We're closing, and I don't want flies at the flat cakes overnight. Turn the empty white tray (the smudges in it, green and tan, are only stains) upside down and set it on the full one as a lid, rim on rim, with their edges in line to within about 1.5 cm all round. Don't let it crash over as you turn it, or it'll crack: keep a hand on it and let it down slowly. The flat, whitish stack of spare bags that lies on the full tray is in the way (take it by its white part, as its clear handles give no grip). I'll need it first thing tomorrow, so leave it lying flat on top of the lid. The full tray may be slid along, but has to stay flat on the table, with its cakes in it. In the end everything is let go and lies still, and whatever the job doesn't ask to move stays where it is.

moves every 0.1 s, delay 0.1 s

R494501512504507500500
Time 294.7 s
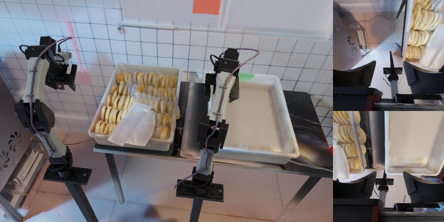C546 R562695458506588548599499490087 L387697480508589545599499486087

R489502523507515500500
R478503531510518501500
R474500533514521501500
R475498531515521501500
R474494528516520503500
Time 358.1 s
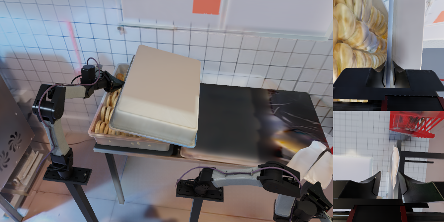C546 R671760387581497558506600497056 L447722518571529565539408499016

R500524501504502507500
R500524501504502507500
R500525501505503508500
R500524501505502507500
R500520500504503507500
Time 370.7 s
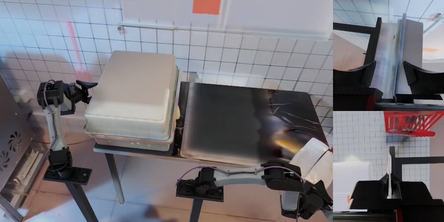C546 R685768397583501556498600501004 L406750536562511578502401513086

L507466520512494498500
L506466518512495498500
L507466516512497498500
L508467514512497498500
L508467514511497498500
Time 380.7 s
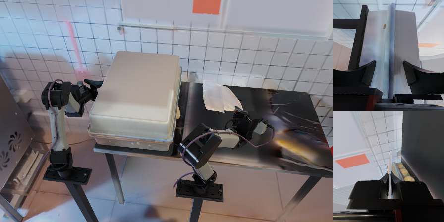C546 R589717468524520595483597484005 L420742532560503580500400503086

R461440515515494482496
R461439515516494483496
R462436515518493483496
R462433515519493484496
R475432509520496484496
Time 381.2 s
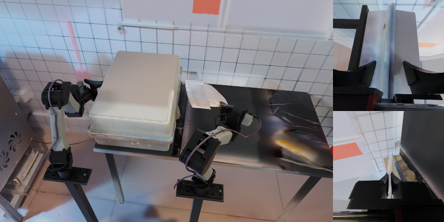C546 R572717475512523597489597479005 L420742532560503580500400503086

R475429510522496485496
R486427506523499485496
R491426504523499486496
R496425501523499487496
R496425501524499487496
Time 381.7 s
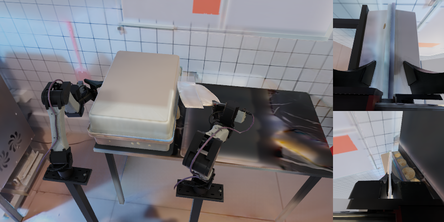C546 R563718479507525597492597476005 L420742532560503580500400503086

R496425501524499487496
R496425501524499487496
R482426506523496487496
R482437505521496489496
R472453509517492491496
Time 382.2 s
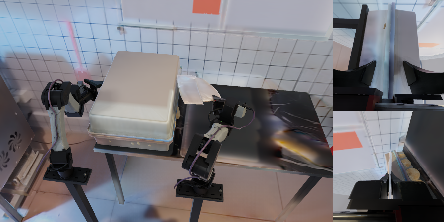C546 R562708481508516598498599484005 L420742532560503580500400503086

R462467512513488494496
R452469516512485494496
R458471513511485495496
R464473513511488496496
R469474515511490496496
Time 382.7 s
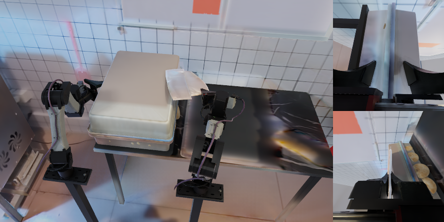C546 R547704485494513599503599488005 L420742532560503580500400504086

R463473518512489496496
R473473514512492496496
R475471514514494496496
R473469516515494496496
R464468520516491497496
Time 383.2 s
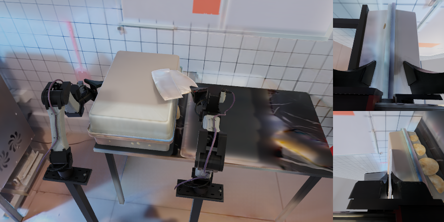C546 R535704490481513597506599488005 L420742532560503580500400504086

R476470515516494498496
R480479513516496498496
R481487512516497499496
R480490512515497499496
R487498508512498500496
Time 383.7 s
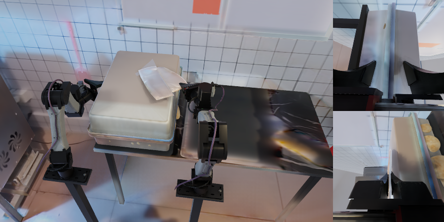C546 R521704496469508595508599494005 L420742532560503580500400504086

R496500504510501500496
R501503501509502500496
R501504500507502500496
R501504500506502500496
R501507499504502500496
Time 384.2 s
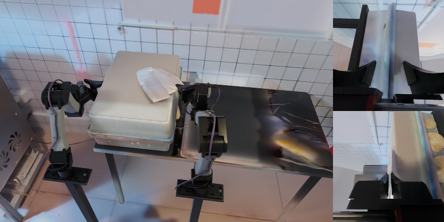C546 R518707498467506594509600497005 L420742532560503580500400504086

R501509499502502500496
R501512499
R501514499500501500496
R501517499
R500518498498501500496
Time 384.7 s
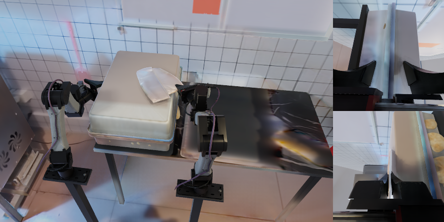C546 R518708498467504594508600498005 L420742532560503580500400504086

R501518498
R501516498
R501516498
R501516498
R501516498
R501515498
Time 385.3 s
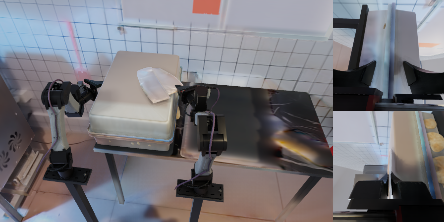C546 R518709498467504594508600498005 L420742532560503580500400504086

R501512499
R501510500
R501508500
R501507500
R501507500
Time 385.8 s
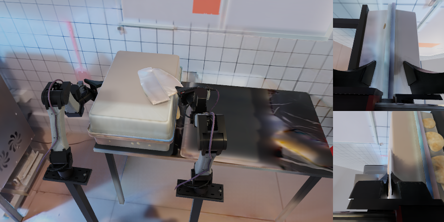C546 R518711497467504594507600498005 L420742532560503580500400504086

R501507500
R501506500
R501506500
R501505500
R501505501
R501504501
R501504501
R501504500
R500504500
R501504500
R501504500
R500503500
R500502500
R501502501
R501501501
R500501500500500500540
R500501500500500500540
R500494500502500501536
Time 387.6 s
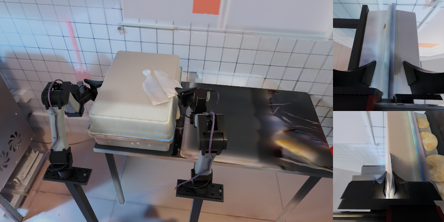C546 R518714497468508594510599495016 L420742532560503580500400504086

R498478500507499503510
R498477500507499504505
R498477500508499504500
R498477500507499504500
R498478500507499504500
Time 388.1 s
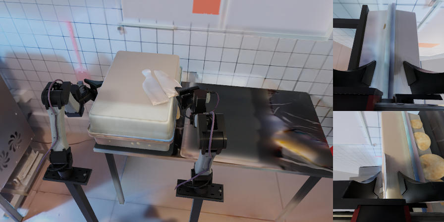C546 R518718497469513594512599490052 L420742532560503580500400504086

R503483497506501503500 L496501497500502500500
R508487495505503502500 L493502495499504500500
R517495488502506501500 L483501495498505500500
R526504483499508500500 L473500495497506500500
R535510478495511500500 L461497495496505500500
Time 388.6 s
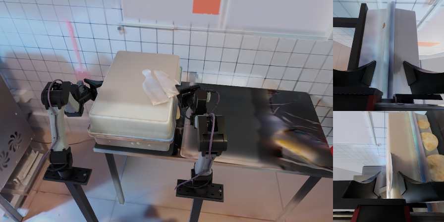C546 R519713495470506595509600496052 L419741531563502578500400503086

R541514476492513500500 L449495496496502500500
R530515482492510500500 L456496497496500500500
R530516481490511501500 L457489494
R531518479488511501500 L459484491499499500500
R531518480488510501500 L463482491
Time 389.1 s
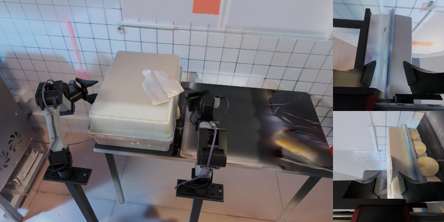C546 R531711488481507598508600495052 L407740530566504575499400507086

R526508485492509501500 L464479494502496501500
R518506490494506501500 L470480495502495501500
R514504492496505500500 L474482496502495501500
R514500493498505500500 L474484496502494501500
R512499494498504500500 L474486496501494501500
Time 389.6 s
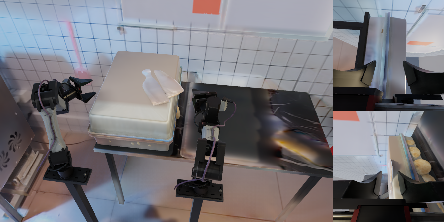C546 R538708483489508599507599493052 L401737529566503575498400505086

R511500496498504500500 L476487496501494501500
R510501497498504500500 L477488496501494501500
R510500497498503500500 L478489496501494501500
R511498497499504500500 L478490496500494501500
R511497497499504500500 L478490495500494501500
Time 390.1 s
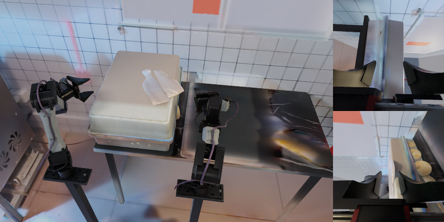C546 R540705481492505600508600496052 L398735529564502577498400504086

R508498497499503500500 L479491495500494501500
R507500498498502500500 L480492495500495501500
R507502499497502500500 L482494495500495501500
R506503500497502500500 L483495495500495501500
R505502500497502500500 L483495495499495501500
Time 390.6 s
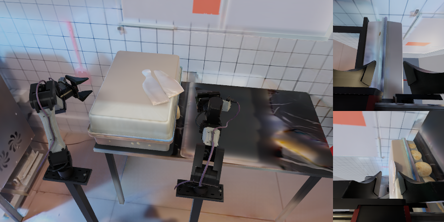C546 R542704481494504600508600497052 L397733529564501577499400503086

R505501500 L483495495500495501500
R505500500 L486496496499496501500
R504498500 L492500497
R502498500 L498504499
L500505499
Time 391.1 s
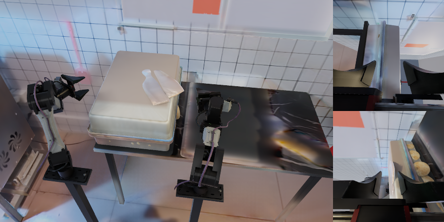C546 R543705481495506600507600494052 L392731528561501580499400503086

L500503500
hold
hold
hold
hold
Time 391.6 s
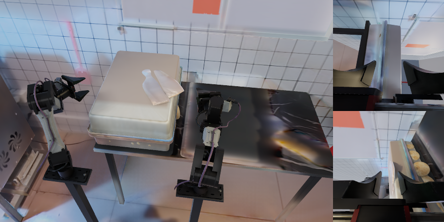C546 R543705481496507600507600494052 L392732528561503580499400504086

hold
hold
hold
hold
hold
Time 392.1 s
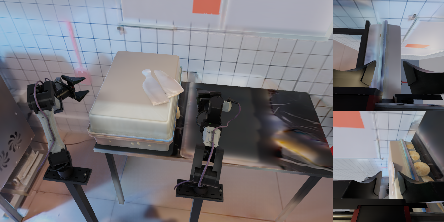C546 R543705481496507600507600494052 L392732528561503580499400504086

hold
hold
hold
hold
hold
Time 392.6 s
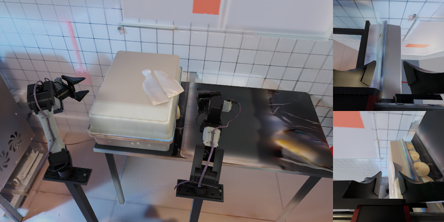C546 R543705481496507600507600494052 L392732528561503580499400504086

done
